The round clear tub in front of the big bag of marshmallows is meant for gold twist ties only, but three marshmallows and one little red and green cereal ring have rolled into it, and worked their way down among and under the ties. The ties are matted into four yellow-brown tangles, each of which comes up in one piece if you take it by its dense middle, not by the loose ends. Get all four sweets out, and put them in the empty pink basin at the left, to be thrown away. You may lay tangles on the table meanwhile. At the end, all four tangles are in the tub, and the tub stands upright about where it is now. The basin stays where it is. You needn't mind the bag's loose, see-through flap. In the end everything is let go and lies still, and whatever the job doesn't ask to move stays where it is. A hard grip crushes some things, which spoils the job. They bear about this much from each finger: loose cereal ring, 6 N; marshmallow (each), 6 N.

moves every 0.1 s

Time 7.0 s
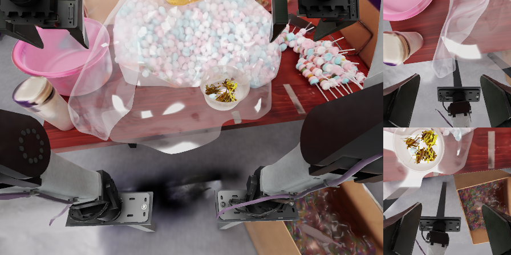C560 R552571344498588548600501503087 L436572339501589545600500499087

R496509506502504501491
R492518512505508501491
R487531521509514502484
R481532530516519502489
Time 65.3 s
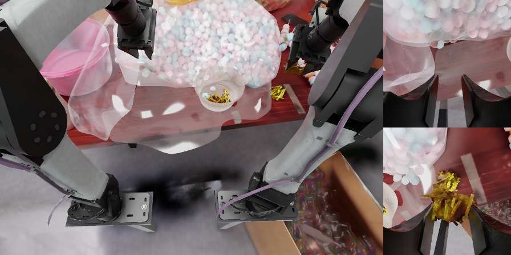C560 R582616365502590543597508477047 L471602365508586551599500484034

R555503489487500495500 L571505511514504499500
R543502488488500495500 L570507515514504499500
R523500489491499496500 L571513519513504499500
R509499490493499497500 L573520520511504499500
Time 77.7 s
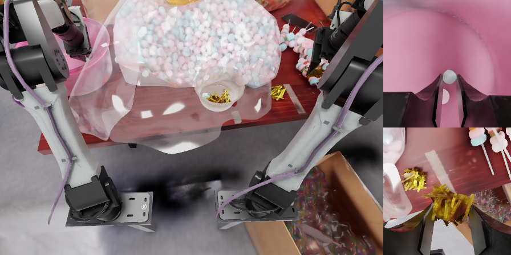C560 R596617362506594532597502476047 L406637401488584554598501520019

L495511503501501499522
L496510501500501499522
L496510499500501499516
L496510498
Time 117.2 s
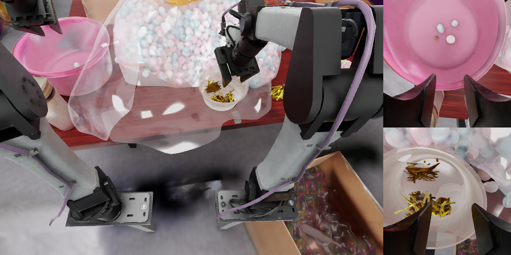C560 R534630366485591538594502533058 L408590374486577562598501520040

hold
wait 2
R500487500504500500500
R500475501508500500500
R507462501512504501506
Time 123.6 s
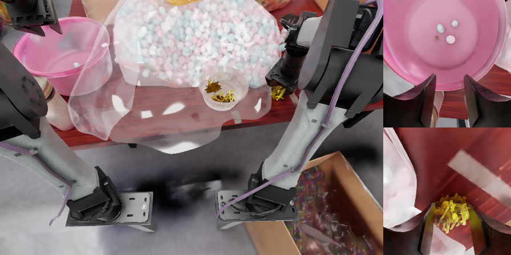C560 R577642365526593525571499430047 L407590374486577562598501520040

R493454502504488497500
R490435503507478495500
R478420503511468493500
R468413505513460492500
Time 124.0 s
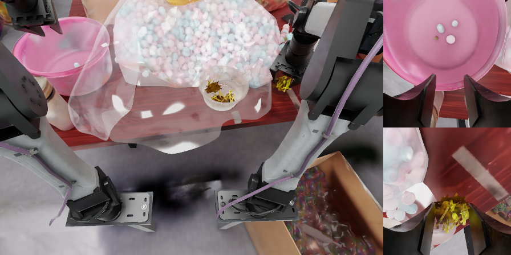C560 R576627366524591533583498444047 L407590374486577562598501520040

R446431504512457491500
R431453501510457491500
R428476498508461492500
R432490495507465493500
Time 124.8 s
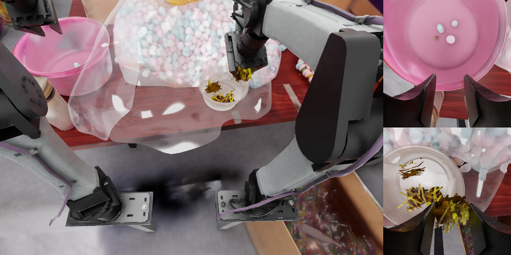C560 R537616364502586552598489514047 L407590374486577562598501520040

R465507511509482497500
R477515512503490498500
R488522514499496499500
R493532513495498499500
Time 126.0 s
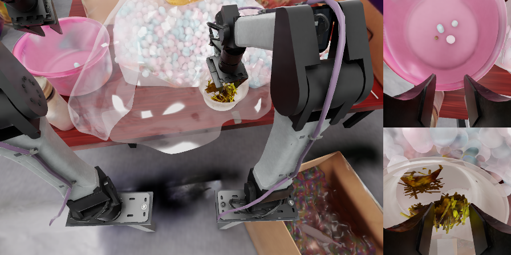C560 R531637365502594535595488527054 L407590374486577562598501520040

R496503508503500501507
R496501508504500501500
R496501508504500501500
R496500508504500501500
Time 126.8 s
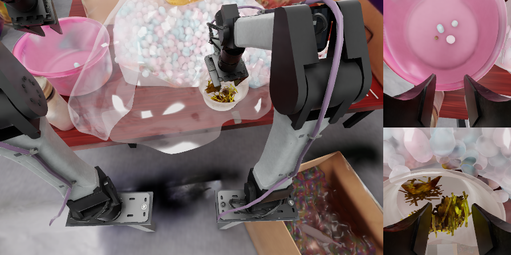C560 R531637368501592538595488527057 L407590374486577562598501520040

R500502498
R500502497
R500502497
R500501498
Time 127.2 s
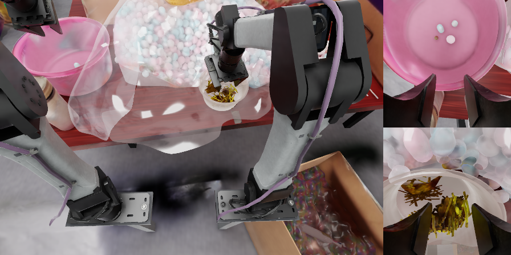C560 R531637368501592538595488527057 L407590374486577562598501520040

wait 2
R499487499504500501500
R499473500508500501500
R500448501516500503500
R500421504524500505500
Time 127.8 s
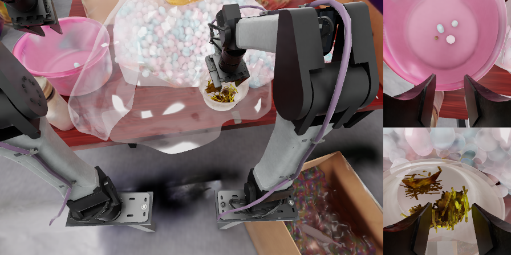C560 R531633367500591542596487526057 L407590374486577562598501520040

R516410501521500507500
R533415495513499508500
R551437486498498508500
R559452479489497507500
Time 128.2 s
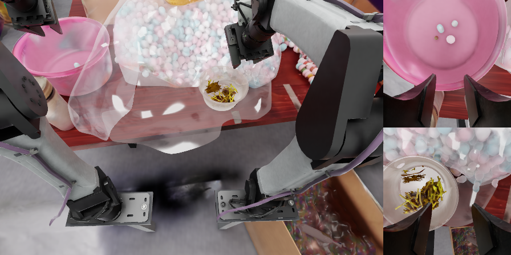C560 R543609368496583556597491521057 L407590374486577562598501520040

R546466474486494507500
R532479473485492506500
R513493475487491505500
R500497480491492504500
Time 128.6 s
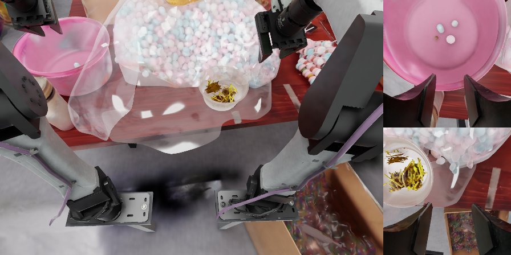C560 R555603364490588547597499523057 L407590374486577562598501520040

R495495486495494503500
R496493492498496502500
R498492495500497501500
R498491497
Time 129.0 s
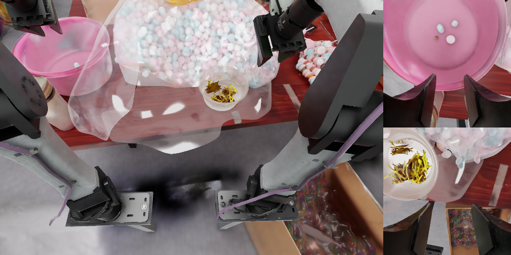C560 R554603361487589543596501526057 L407590374486577562598501520040

R499492498
R499493499
R500496498
R500498499
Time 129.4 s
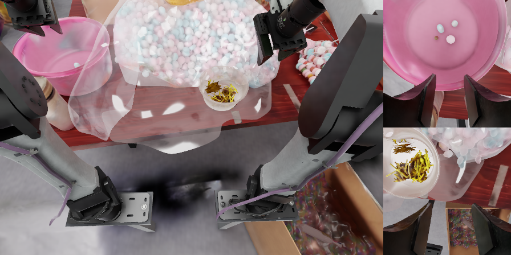C560 R553602361486589543596502528057 L407590374486577562598501520040

R500498499
R500498500
R500498500
R501498500
R500498500
R500498500
R500498500
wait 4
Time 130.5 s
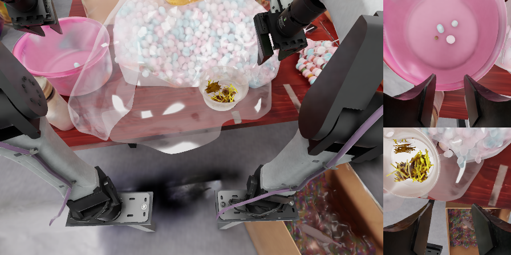C560 R553602361486589544596501528057 L407590374486577562598501520040

hold
hold
hold
hold
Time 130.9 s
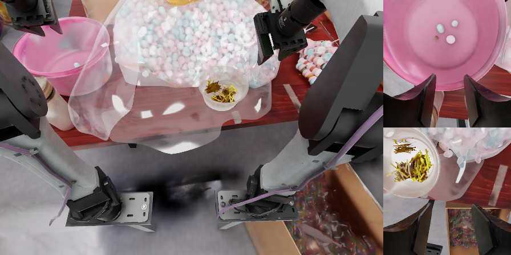C560 R553601361486589544596501528057 L407590374486577562598501520040

hold
hold
hold
hold
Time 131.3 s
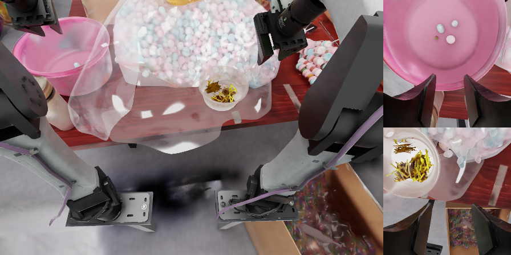C560 R553601361486589544596501528057 L407590374486577562598501520040

hold
hold
hold
hold
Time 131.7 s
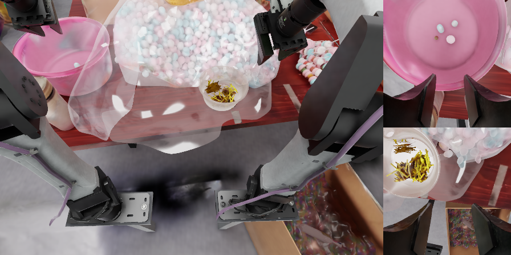C560 R553601361486589544596501528057 L407590374486577562598501520040

done
